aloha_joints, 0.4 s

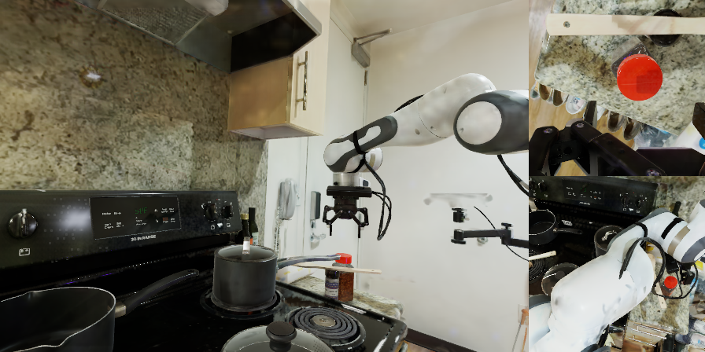R joints -26 26 -18 -82 7 107 36, 520 -452 138, -2 -2 -100, 98 19 -2, 88. Camera 348 500 317, 46 -89 2, -89 -46 5
[-0.459, 0.447, -0.317, -1.437, 0.116, 1.872, 0.626, 1.00]

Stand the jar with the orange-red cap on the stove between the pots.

[-0.477, 0.488, -0.310, -1.368, 0.153, 1.837, 0.611, 1.00]
